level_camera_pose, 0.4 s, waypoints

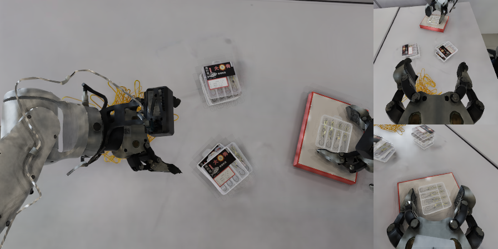R 419 846 239, -71 42 57, 56 -16 81, 101. L 89 754 189, 90 44 9, 7 6 -100, 103. Camera 883, 14 95 27, 99 -14 0
R605711310429542557556484581101 L522689297590544509507506400103

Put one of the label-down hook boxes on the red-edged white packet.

R605712310429542557556484581102 L546699288585542469460514409102
